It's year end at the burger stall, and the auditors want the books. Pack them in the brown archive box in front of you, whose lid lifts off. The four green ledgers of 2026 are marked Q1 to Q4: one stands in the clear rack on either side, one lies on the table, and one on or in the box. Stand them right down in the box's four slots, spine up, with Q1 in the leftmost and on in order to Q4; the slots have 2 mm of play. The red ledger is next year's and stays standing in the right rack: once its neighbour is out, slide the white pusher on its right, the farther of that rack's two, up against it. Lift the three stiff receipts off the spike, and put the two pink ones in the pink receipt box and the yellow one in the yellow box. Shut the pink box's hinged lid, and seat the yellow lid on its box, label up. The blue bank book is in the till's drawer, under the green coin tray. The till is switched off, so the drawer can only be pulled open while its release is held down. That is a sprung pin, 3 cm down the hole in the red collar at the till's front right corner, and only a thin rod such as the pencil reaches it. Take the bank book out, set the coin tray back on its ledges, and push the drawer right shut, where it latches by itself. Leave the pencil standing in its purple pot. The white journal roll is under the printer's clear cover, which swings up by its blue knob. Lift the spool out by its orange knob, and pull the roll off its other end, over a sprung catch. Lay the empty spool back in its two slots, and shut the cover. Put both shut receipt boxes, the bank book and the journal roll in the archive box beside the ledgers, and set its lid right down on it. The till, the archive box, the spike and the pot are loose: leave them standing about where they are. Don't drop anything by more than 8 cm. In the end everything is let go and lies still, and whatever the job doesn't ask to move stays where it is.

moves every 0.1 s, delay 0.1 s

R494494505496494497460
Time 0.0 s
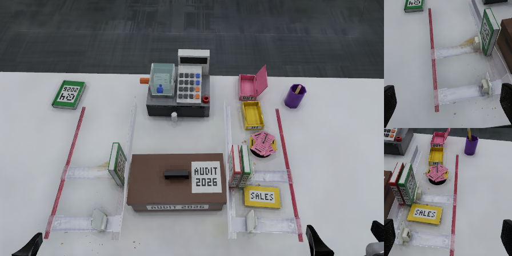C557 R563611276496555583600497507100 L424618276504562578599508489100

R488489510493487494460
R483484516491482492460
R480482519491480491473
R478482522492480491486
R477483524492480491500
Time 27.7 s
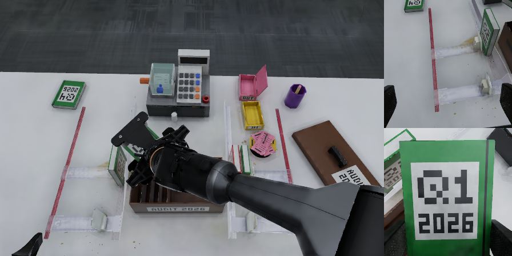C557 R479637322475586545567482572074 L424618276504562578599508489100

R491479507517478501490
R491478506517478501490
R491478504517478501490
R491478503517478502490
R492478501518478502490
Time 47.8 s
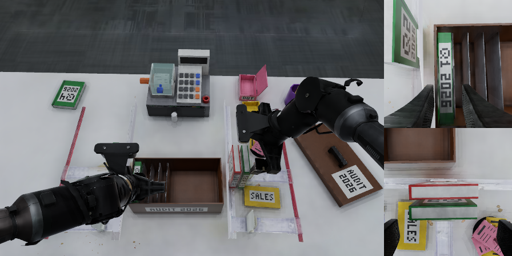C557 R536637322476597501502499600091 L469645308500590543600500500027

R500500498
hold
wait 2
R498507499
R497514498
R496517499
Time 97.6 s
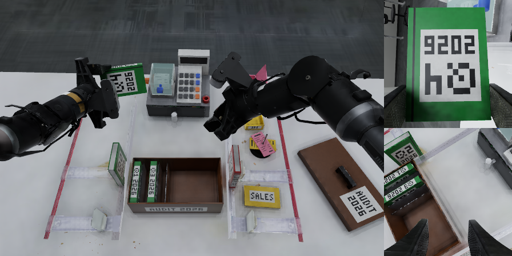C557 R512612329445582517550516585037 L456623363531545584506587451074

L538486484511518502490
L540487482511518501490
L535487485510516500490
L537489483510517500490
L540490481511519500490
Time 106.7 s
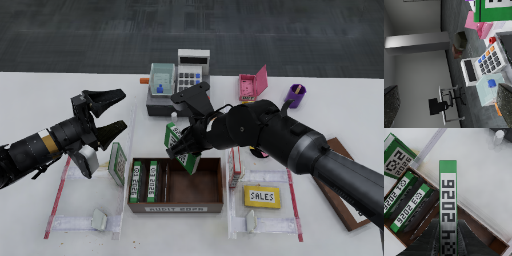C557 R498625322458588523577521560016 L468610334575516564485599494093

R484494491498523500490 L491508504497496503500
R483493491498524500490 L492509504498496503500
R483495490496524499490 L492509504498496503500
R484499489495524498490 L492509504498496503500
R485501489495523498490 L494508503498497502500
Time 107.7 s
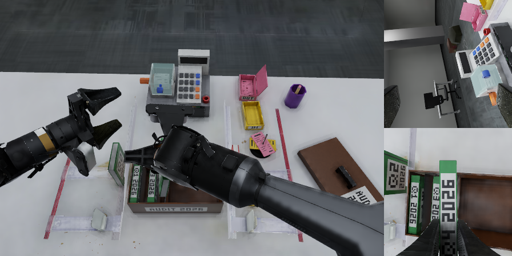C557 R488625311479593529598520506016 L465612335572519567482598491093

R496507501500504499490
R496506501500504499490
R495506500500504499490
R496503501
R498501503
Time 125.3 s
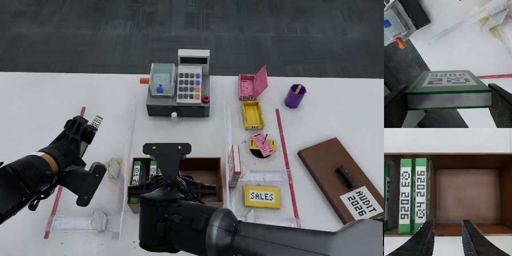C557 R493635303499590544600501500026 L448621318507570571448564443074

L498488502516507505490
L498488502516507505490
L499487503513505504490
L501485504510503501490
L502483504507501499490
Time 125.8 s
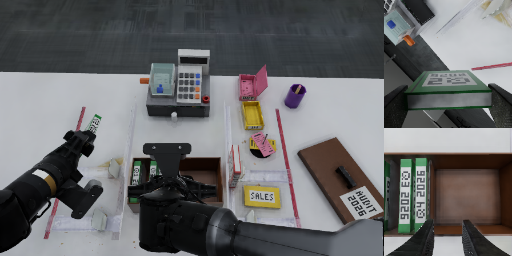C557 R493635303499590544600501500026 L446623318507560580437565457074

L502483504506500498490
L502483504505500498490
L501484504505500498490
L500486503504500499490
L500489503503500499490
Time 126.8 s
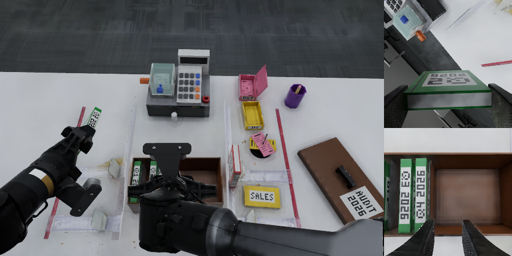C557 R493635303499590544600501500026 L447619318510556583438568461074

hold
hold
hold
hold
hold
R497488513498500504510
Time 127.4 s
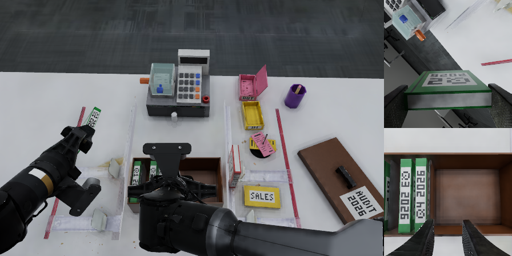C557 R493635303499590544600501500026 L447619319509556583437568462074

R494475526496501508510
R491463539495502512506
R489456545495502515500
R487454545495501515500
R486456545494501515500
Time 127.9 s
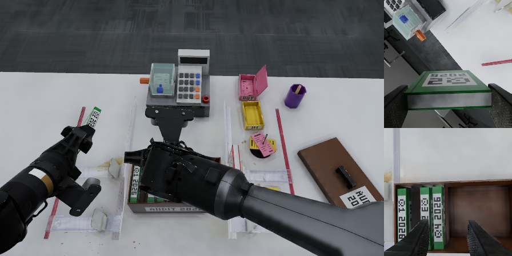C557 R489622317486591538599516497035 L447619319510555583437568462074

R478463542492501516500
R471469539491502518500
R464479531491502518500
R461486523491502518500
R467493515493501514500
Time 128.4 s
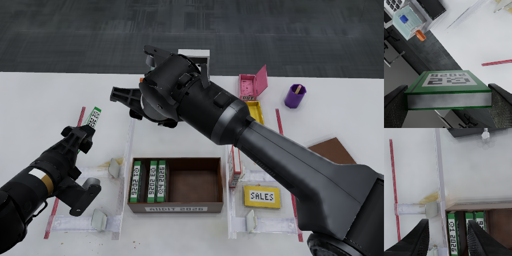C557 R479610331468590530593536491035 L447619319510555583437568462074

R465498511494501513500
R464500508494501513500
R465501507494502513500
R474500506496502510500
R477499505498502509500
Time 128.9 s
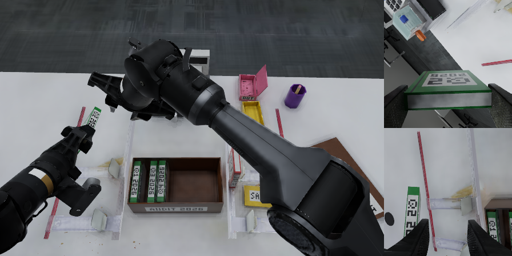C557 R465610334453586521585550485035 L447619319510555583437568462074

R478499505499502508500
R478498505499502508500
R480498505499502508500
R482498504499502507500
R484498504500502507500
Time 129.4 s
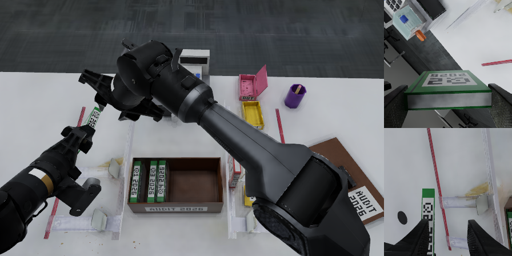C557 R459611335448583519581555481035 L447619319510555583437568462074

R485498504500501506500
R486497504500501506500
R486497504500501506500
R489497503500501505500
R491496503501501504500
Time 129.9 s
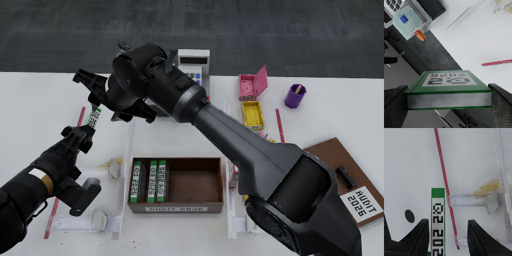C557 R456612335445582518579558480035 L447619319510555583437568462074

R493496503501501504500
R495496504501501503500
R495496504501501503500
R495497504501501503500
R496497503
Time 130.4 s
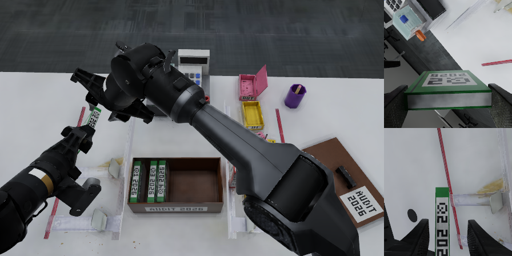C557 R455611335444581518578559480035 L447619319510555583437568462074

R498498502
hold
hold
hold
hold
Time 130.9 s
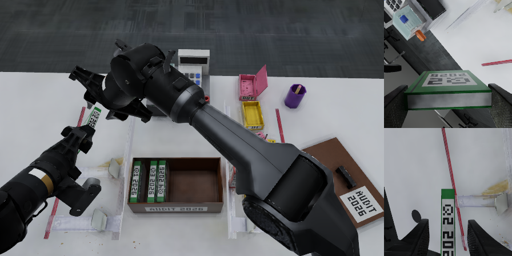C557 R454611336442579519577561480035 L447619319510555583437568462074

R495507501
R491512503
R490515504
R492511503
R493508503
R494505503
R494505503
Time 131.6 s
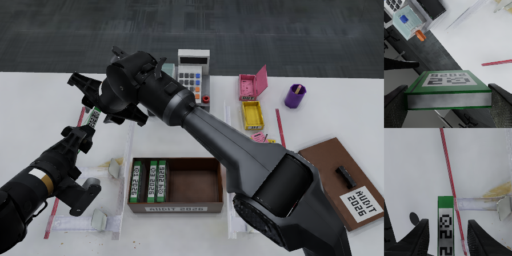C557 R451616337443580518577560479035 L447619319510555583437568462074

R495505502
R495505502
R496504502
R496504502
R497503502
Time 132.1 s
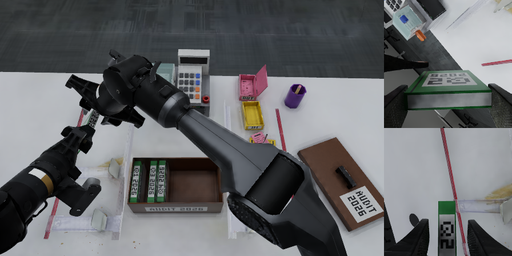C557 R449619337442580518577560479035 L447619319510555583437568462074

R498502502
hold
hold
hold
R500499501501501499472
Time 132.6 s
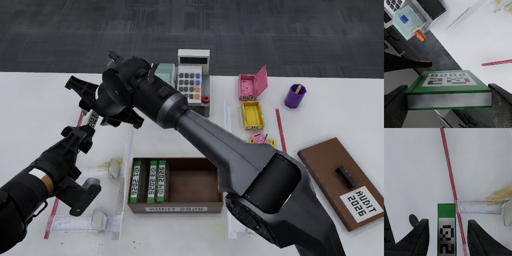C557 R448619338442580518577561479035 L447619319510555583437568462074

R500499501501501499472
R500500501501500499485
R501500500501500500493
R501500500500500500493
R501500500500500500493
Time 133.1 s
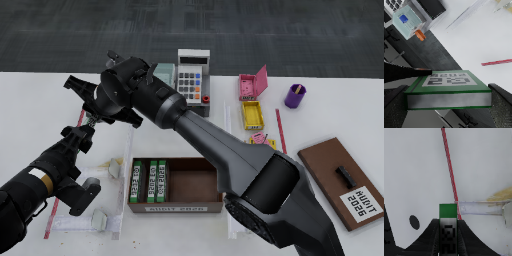C557 R448619338442579519577561479016 L447619319509555583437568462074

hold
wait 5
L500500500500499500519
L500500499500499500520
L499500500500499500513
R499497501 L498503499
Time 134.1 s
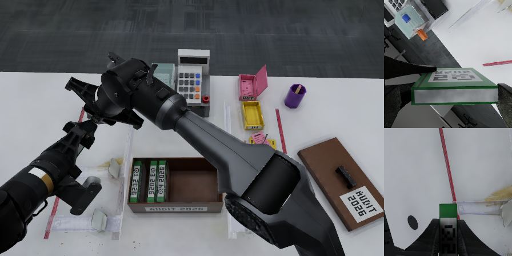C557 R448620338443580519577560479016 L447618319510555583439569462091

R499497501 L498503499
R499497500 L498503499
R499497500 L498503499
R499497500 L497498492
R499497501 L497492484
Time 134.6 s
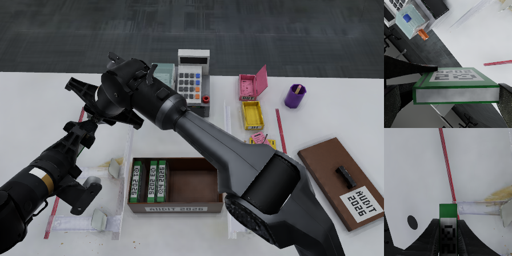C557 R448620338443580519577560479016 L447618319510555583438569462092

R499498500 L496488478
L496486476
R513505493504499493490 L497489484
R525509486508498487490 L498493492
R534510481511498482490 L500496498
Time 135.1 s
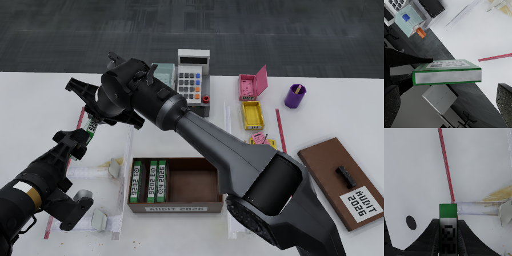C557 R452622336448583520581555482016 L445614311508555583437567461092

R536507480513498482490 L501497499
R537505481514498482490 L501497499
R537505482513498483490 L501497499
R525503489510499488490 L501497500
R522502491508499490490 L501498500
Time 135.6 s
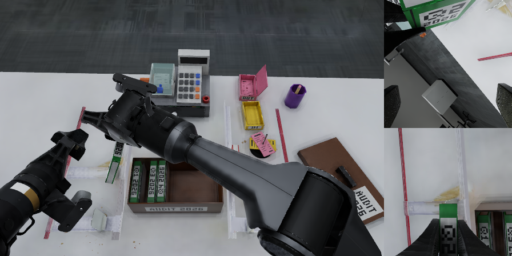C557 R464625327468589531593536493016 L446614311508555583438568461092

R521502491508499491490
R522503491508499490490
R518502493507499492490
R513504495505499494490
R510506496503500496490
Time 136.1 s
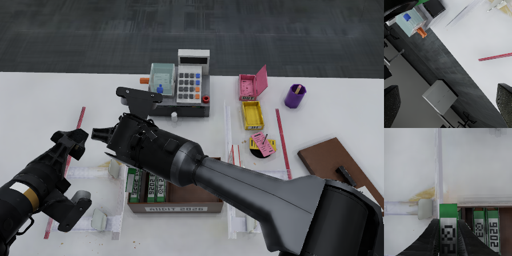C557 R472626323478590539597524498016 L446614311509555583438568461092

R508507497503500497490
R507507498503500497490
R506506498503500498490
R506505498503500498490
R507505498503500498490
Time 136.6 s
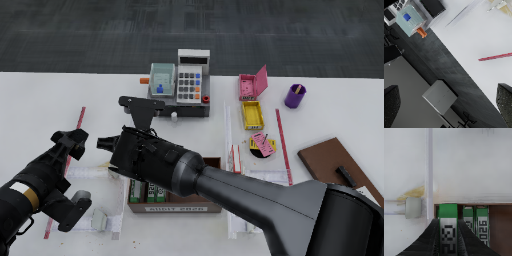C557 R474629321482590541598520499016 L446614311509555583438568461092

R505503499
R504501501
R502499501
R502499501
R503499501
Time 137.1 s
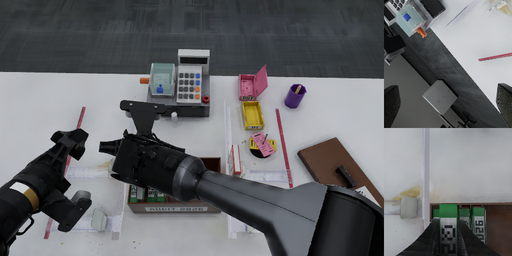C557 R475630321484589542598518500016 L446614311509555583438568461092

R503499501
R502499500
hold
hold
hold
hold
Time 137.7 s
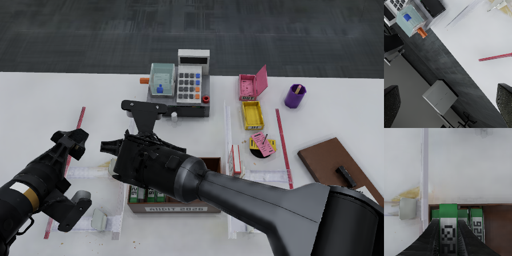C557 R476630321484589543598518500016 L446613311509555583438568461092

R499501500 L490497511500496500500
R498502500499499501490 L480494522500491500500
R498502500 L483495520500492500500
R498502500 L481496523499491501500
R499502499 L478496526499488501500
R499502499 L482498521499490501500
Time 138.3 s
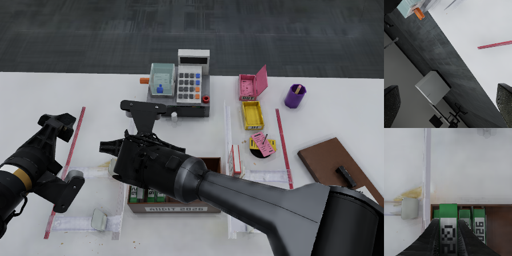C557 R475630321483588543598519501016 L439610318500554584443569456092

R499502499 L491500512499495501500
R499502499 L497503505
R499505499 L498503502
R499508500 L499503501
R500514500 L499504501
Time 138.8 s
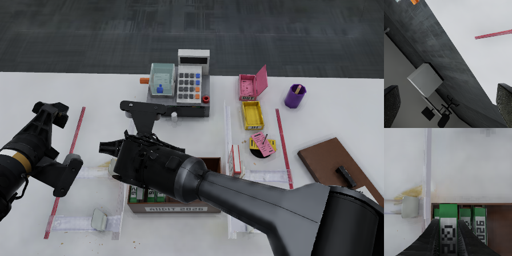C557 R475630321482589543598519501016 L436609322495554584445569452092

R500519500 L500504501
R500516506 L500502501
R500511512
R501506511
R502505509
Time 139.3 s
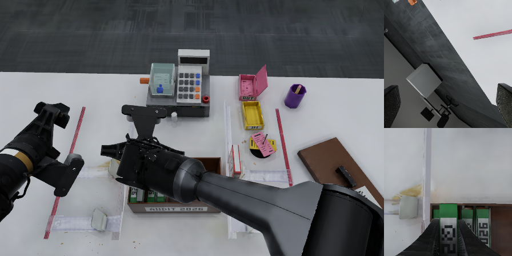C557 R474634322481589542598520501016 L436610323494555583445568451092

R502506502504501498490
R501508498508502498490
R501509495511503499490
R501508494513503499490
R500510495509502500490
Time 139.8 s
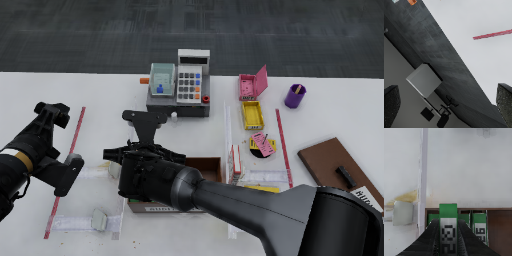C557 R475637321484585549598518501016 L436610323494555583445568451092

R500513496506502500490
R500510497
R501507500
R506506501
R510507500
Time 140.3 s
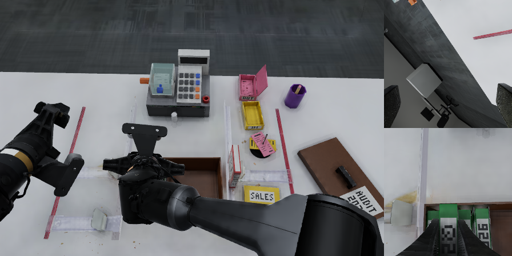C557 R475639319483582555598519501016 L436610323494555583445568451092

R509506500
R507503501
R502503501500500494490
R499504501500501490490
R497504501500501488490
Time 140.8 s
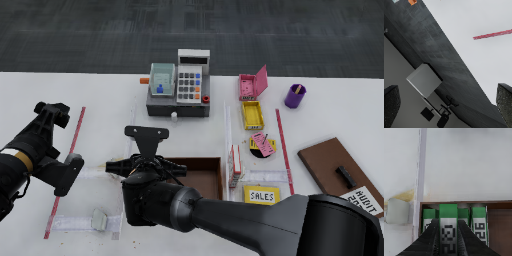C557 R475640319484582555598518502016 L436610323494555583445568451092

R498506501500502488490
R497507500500501489490
R496508500500501490490
R497506500500501492490
R499505500500501495490
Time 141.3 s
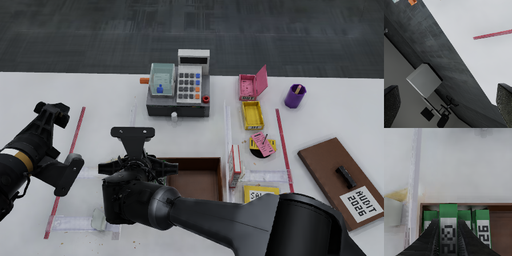C557 R473642319495583555600505501016 L436610323494555583445568451092

R500503500500501497490
R501502500
hold
hold
hold
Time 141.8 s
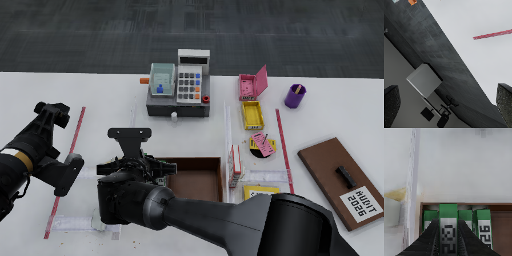C557 R473643319497583555600503501016 L436610323494555583445568451092

hold
hold
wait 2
R500509501
R499519501
R499517501
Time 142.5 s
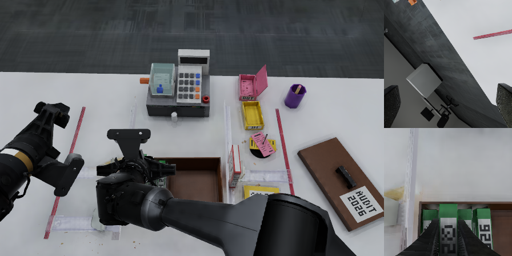C557 R473645319499584555600501500016 L436610323494555583445568451092

R499511501
R500504501501499500514
R500501501501499500511
R500501501501499500507
R500502499
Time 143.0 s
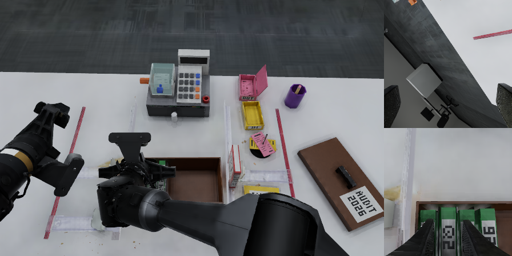C557 R473647320499583556600501501026 L436610323494555583445568451092

R500502499
hold
hold
hold
R501488500
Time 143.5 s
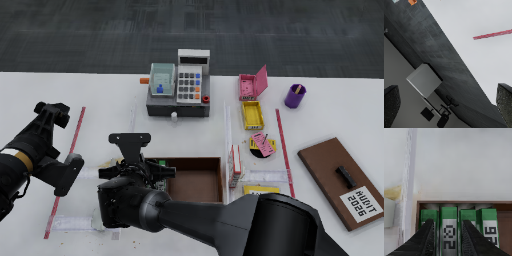C557 R472648320498583556600501501026 L436610323494555583445568451092

R501475500
R504462499499501501500
R507454499499503501500
R521462499496507503540
R534474499493511503540
R539484499492513504540
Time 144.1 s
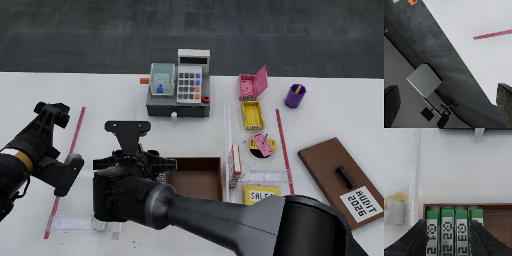C557 R474635319497584554600504499048 L436610323494555583445568451092

R544491499491514503530 L504503504500496495460
R546494498491514504518 L509505509500493489460
R543495498491514504506 L510505511500491487460
R543494498491515505500 L513506512501491486474
R544494498490515505500 L515505512501491485487
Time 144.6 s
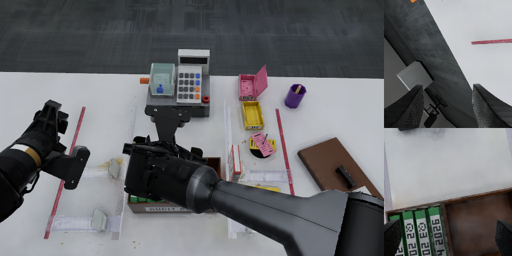C557 R491631319501589545598509481088 L437612325493557582456572446041

R542495497491514505500 L514504512501492486500
R543497498490514505500 L515504513501491485500
R544498500490515505500 L516505514501491484500
R539499500491513504500 L515504512501492486500
R539502502490513504500 L516505512501491485500
